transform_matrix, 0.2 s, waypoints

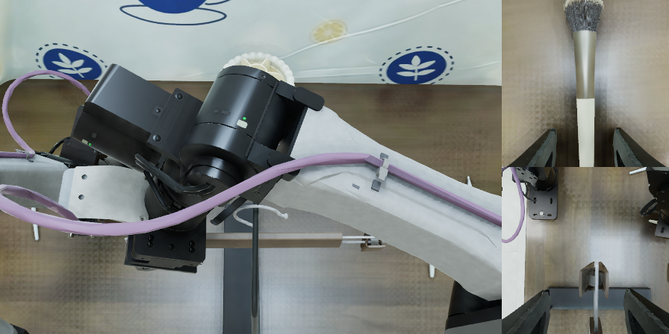R 113 103 293, -3 43 -90, 100 4 -1, 50. L 340 210 15, 51 -10 -85, -20 -98 0, 39. Camera -83 -8 808, 48 1 -88, 2 -100 0
right matrix: -0.032 0.999 -0.026 0.113 0.904 0.040 0.425 0.103 0.426 -0.010 -0.905 0.293; gripper: 0.050
left matrix: 0.836 -0.202 0.510 0.340 -0.173 -0.979 -0.105 0.210 0.521 -0.001 -0.854 0.015; gripper: 0.039

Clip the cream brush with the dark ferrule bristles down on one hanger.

right matrix: -0.012 1.000 -0.007 0.117 0.909 0.014 0.416 0.110 0.416 -0.001 -0.909 0.285; gripper: 0.049
left matrix: 0.827 -0.201 0.525 0.347 -0.168 -0.980 -0.109 0.208 0.537 0.002 -0.844 0.016; gripper: 0.038
